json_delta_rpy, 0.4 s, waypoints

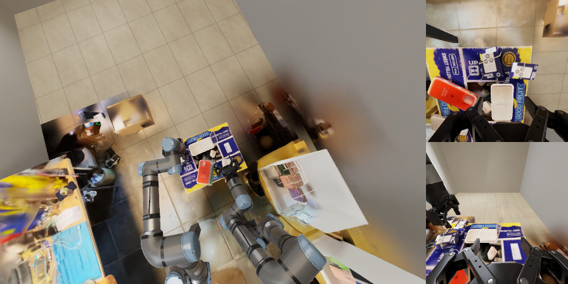R 542 -276 225, 87 0 -50, 0 -100 0, 88. L 701 -71 135, -1 -12 -99, 100 0 -1, 88. Camera 455 -193 1343, 18 -6 -98, -39 -92 -1

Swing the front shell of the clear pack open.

{"right": {"position": {"x": 0.0, "y": 0.0, "z": 0.1}}, "left": {"position": {"x": -0.1, "y": 0.7, "z": 2.0}, "rotation": {"roll": -0.1, "pitch": -0.3, "yaw": 0.0}}}
